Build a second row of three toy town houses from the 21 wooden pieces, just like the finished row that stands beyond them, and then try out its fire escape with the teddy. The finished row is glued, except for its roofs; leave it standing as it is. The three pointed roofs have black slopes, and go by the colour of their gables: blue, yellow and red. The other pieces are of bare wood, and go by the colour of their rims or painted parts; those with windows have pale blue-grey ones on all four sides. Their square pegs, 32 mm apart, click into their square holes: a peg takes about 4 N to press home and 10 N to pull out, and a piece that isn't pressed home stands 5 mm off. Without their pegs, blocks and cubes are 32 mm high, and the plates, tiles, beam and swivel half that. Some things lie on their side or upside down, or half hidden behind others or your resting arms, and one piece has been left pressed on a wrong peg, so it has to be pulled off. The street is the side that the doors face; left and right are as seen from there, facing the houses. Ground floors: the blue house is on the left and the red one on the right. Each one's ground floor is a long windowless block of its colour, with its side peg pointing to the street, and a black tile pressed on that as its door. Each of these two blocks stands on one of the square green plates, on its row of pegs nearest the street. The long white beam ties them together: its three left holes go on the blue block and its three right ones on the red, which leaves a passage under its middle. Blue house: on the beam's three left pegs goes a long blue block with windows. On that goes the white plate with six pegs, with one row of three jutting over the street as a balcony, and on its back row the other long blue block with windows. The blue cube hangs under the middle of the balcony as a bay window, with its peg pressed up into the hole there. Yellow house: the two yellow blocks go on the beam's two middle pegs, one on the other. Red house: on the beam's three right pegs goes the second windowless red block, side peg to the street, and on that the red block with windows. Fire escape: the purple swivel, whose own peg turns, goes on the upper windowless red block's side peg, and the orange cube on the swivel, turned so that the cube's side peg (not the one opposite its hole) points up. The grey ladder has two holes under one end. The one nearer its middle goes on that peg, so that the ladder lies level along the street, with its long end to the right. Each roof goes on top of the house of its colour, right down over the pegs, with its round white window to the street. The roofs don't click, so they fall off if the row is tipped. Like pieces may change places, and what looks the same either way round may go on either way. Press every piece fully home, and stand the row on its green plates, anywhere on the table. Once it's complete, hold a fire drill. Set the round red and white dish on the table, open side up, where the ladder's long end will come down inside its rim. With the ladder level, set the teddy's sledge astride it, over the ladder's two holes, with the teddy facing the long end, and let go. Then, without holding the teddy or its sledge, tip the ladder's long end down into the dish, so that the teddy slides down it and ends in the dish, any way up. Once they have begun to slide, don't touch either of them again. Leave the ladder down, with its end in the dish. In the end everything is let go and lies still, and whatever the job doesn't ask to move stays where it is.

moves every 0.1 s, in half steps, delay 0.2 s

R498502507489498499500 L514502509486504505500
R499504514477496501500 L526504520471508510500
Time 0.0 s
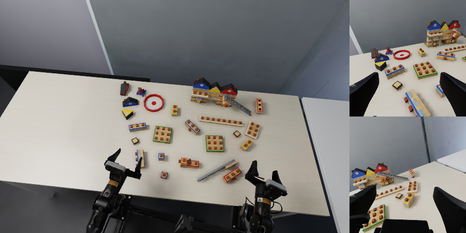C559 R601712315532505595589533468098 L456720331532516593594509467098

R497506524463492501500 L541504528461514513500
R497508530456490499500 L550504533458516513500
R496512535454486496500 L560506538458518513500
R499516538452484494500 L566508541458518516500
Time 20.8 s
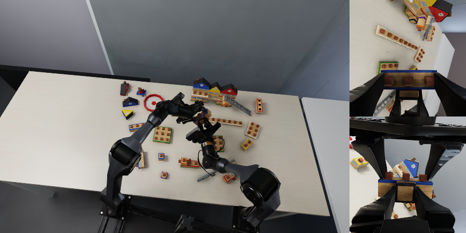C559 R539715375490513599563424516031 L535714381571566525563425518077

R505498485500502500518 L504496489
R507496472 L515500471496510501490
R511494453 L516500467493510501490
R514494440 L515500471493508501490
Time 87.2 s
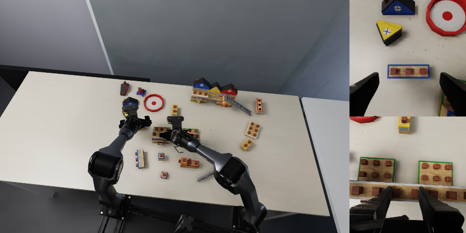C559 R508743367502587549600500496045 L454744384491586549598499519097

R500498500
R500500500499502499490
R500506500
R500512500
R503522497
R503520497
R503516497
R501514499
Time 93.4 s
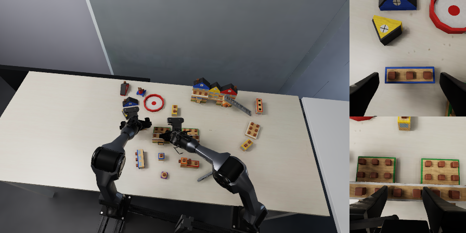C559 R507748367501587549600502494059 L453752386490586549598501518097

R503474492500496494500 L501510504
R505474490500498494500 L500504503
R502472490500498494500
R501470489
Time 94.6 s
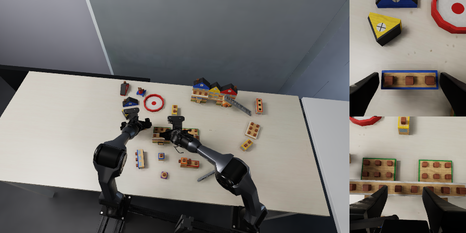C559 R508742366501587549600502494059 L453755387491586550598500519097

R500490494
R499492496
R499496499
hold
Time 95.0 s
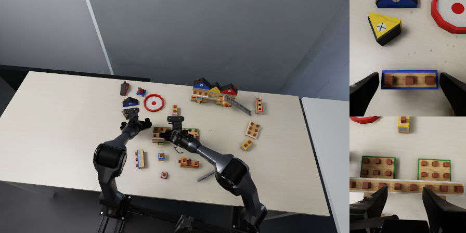C559 R508741365503587548600499495059 L453755387491586550598500519097

hold
hold
R512474513505502503500 L500500500500500500469
R523448525508504506500 L500500500500500500469
R531436532511506509500 L500500500500500500482
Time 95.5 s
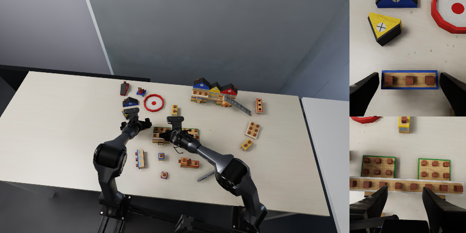C559 R508740365503587549600500495059 L453755387491586550598500519091

R542444551511510506500 L500500500499500501490
R550460563510512505500 L501500499499500501490
R554470573508514503500 L501500499499500501490
R556478576507514502500 L504478499503502500490
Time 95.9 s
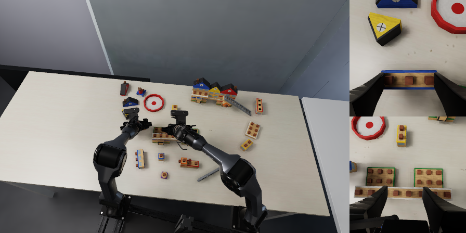C559 R511731370500584554600504493059 L453755387491586550598500519077

R556488579506514500500 L509456495507502499490
R556498579504514499500 L512436492509502498490
R556506579504514499500 L531422486513506497490
R555508577504514499500 L545420479512508495490
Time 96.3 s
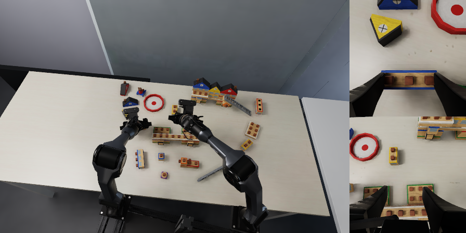C559 R520725384503581558599508485059 L453751387490585552598500519077

R556508579504514499500 L557420474512510495490
R541510555501510499500 L542442481509508495490
R539510553501508499500 L547448477506508495490
R542512559504508499500 L557446474506510495490
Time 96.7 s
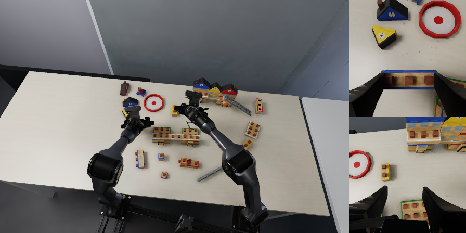C559 R528724396506579561597509478059 L459741384494582556599498514077

R549510571506510500500 L569438466506512495490
R539514553503510500500 L554448476506508495490
R533514543503508500500 L555454475503508495490
R526514536 L564458470500510494490
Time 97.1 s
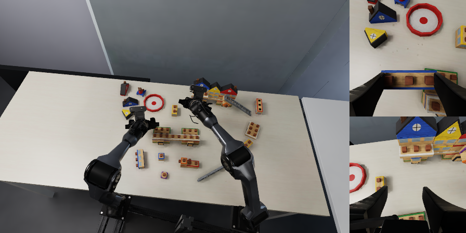C559 R532723404508577563596510475059 L466735380497582558600498509077

R526514538503504500500 L576454462500512494490
R525516528 L557462471503508495490
R516516515 L554478471497508497490
R508514509 L553490472494508500490
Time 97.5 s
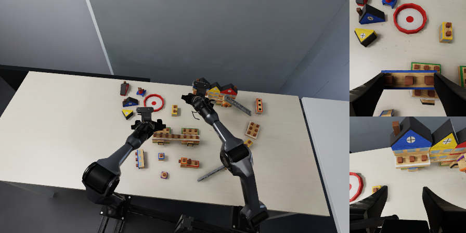C559 R536723409510576565596511473059 L476731375501582557600497503077

R504512507 L553494472493510501490
R504512507 L550500475493508501490
R504514507 L540502478494506502490
R504512507 L529508485
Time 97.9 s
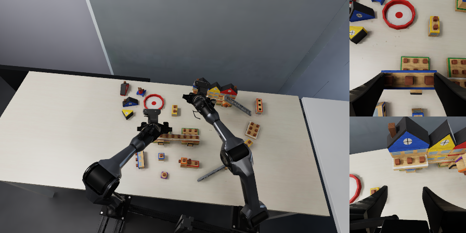C559 R537724410510576564596511472059 L483730371503584555600498498077

R502506506 L519510491496502501490
R501500504 L510512496
L509512498497502503490
L509512498
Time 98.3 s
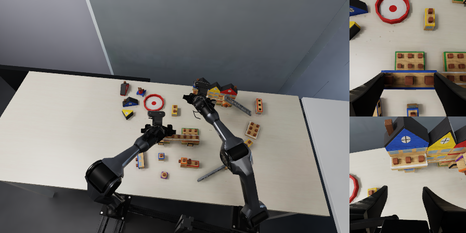C559 R538725411511576564595510472059 L487732369502586552600499497077

L509514498
L509510498499502501490
L509506498
L509500498
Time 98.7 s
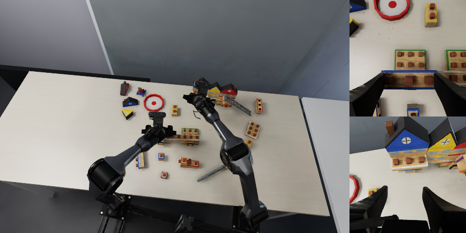C559 R538725411510576564595510472059 L487735369501586550600501497077

L507496499
L507496499
L507496499
L507496499
L506496500
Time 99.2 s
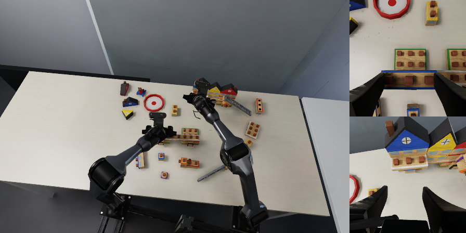C559 R538725411510576564595510472059 L487735368501587550600501497077

L503496500
L501496501
L501496501
hold
L501496501
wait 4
L499500499501500499490
L499502499503500497490
L497508497
L496516496
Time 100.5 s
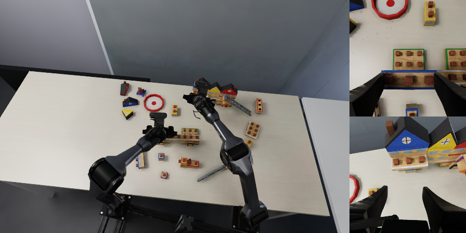C559 R537725411510576564595511472059 L488735368502586551600500496077

L496516496
L496510496
L496508496
L496508496
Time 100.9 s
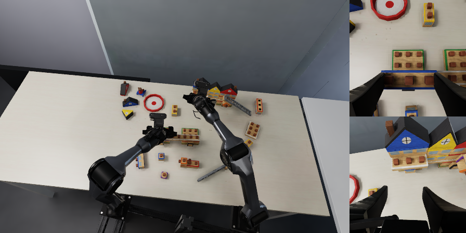C559 R537725411510576564595511472059 L488736369503585552600499495077

L496508496
L496508496
L496506496
L497506497
L497506497
L497504497
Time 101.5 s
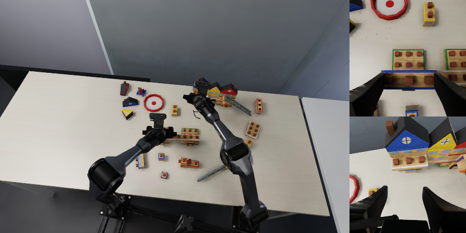C559 R537725411510576564595511472059 L488736368503585552600499495077

L499504499
L499504499
L499504499
L499504499
L499504499
L499504499
L499504499
L499504499
hold
hold
L497504497
L497504497
L497504497
L497502497
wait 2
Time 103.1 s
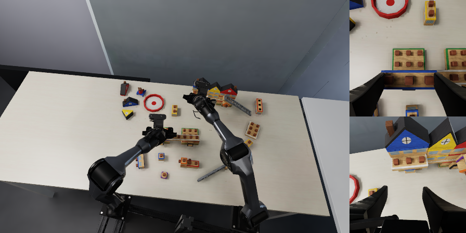C559 R537725411510576564595511472059 L488737368503586551600499496077

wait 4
L500502500
L500508500
L491534490491496505490
L480560478482494510490
L475574472478492514490
L464594460472490520490
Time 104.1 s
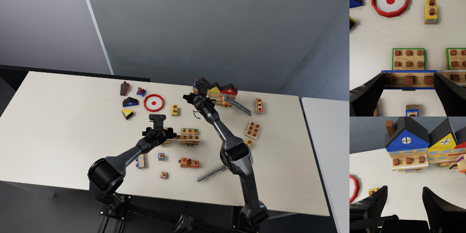C559 R537725411510576564595511472059 L488738368502586551600499496077

L454614445463488525490
L451614442462486526490
L438628427456484531490
L438620427457486530490
L439618428457486530490
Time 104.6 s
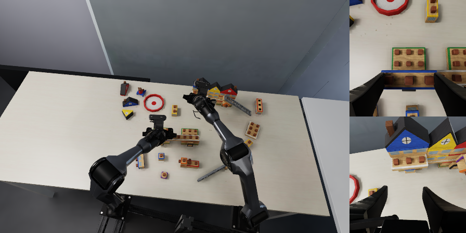C559 R537725411510576564595511472059 L488739368502586550600500497077

L439618428457486530490
L439618428457486530490
L439618428457486530490
L439618428457486530490
L439618428457486530490
L439618428457486530490
L439618428457486530490
L439618428457486530490
L439618428457484530490
L439618428457484530490
L439618428457486530490
L500500500500500500490
hold
L496514496
L493526493493498504490
L496520496497498503490
L499516499500500500490
L499516499499500501521
L497518497499500501521
L497502497499500501514
L493490493
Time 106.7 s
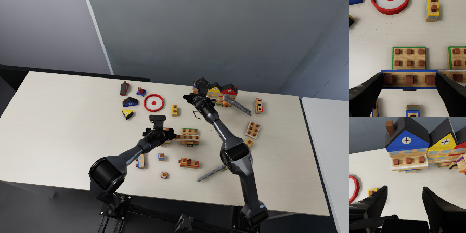C559 R537725411510576564595511472059 L488739367502586550600500496096

L492474488
L495456486
L499436490515506492500
L502426496529516488500
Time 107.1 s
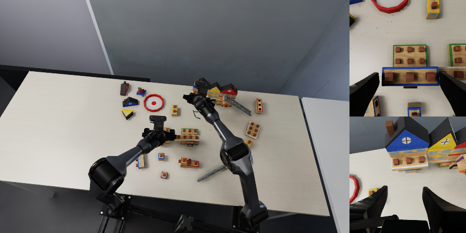C559 R537725411510576564595511472059 L486739366500587549600503496097

L501434501538524488500
L501444510543530491500
L501450513544532493500
L502452514544532493500
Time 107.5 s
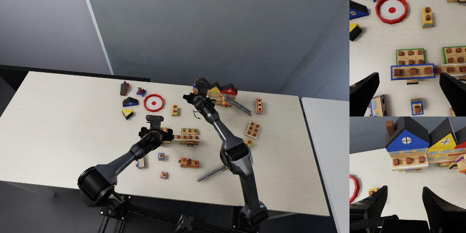C559 R537725411510576564595511472059 L485729364508579560599500487097

L500452516543532494500
L498452515543532494500
L496452517541534495500
L496454514541534495500
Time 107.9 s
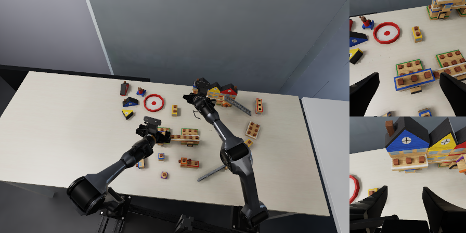C559 R537725411510576564595511472059 L484724366521565574595505469097

L496454514540536497500
L498456513538536498500
R473512494502496496500 L499460508537534499500
R445526490502490493500 L499460508535530501500
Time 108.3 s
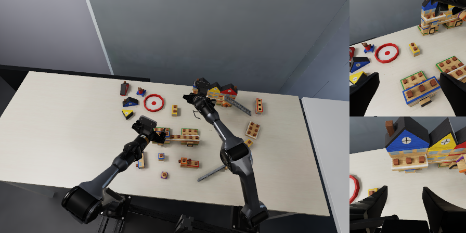C559 R537725411510576564595511472059 L481719368533551579589511456097

R431532489502486490500 L498460510531524499500
R419544487502484490500 L495462510526524499500
R416546486505484490500 L497466508525528502500
R424544490505486490500 L498472507521530503500
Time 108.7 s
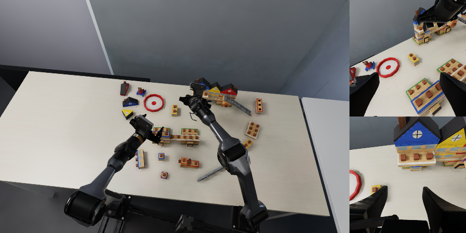C559 R529729409509575565597507478059 L480714370545537581580523445097

R428548494506486492500 L500476506515532502500
R428552494506486492500 L500476506514534504500
R432550496506486492500 L500474506513532502500
R441552499505488493500 L500476506510532502500
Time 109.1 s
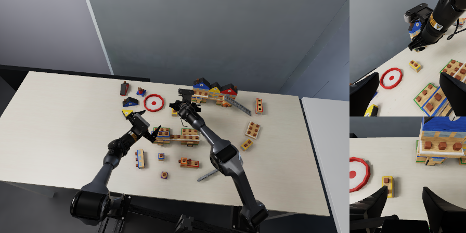C559 R518736408507573567599503486059 L478711372557531576569532436097

R452548503504490496500 L500478506506528500500
R461544505504494496500 L500482503503526500500
R469538504503496497500 L501484501503522500500
R473530503503496497500 L501486501501518499500
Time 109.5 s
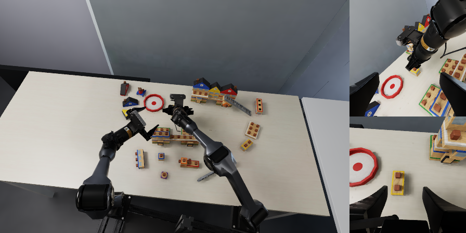C559 R511743408506572569600501491059 L477708373566529570559537429097

R482522500 L501488501500512497500
R487518501 L500490500500506497500
R489518502 L500492500
R490520504 L501494501
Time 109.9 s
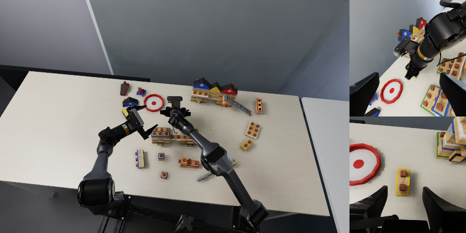C559 R508748408505572570600500493059 L477707373571529564552539424097

R490522504 L501492501
R490524504 L501492501
R490520504 L501494501
R490514501
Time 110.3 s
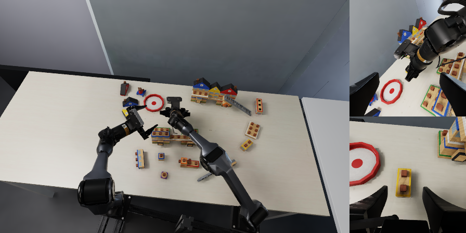C559 R507750409505572570600500493059 L477707373571529564552539424097

R492508499
R493506498
R495506497
R495506497
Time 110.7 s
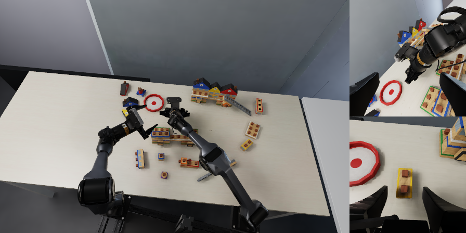C559 R507751410505571570600500493059 L477706373572528563552538424097

R495506497
R495506497
R499504499
hold
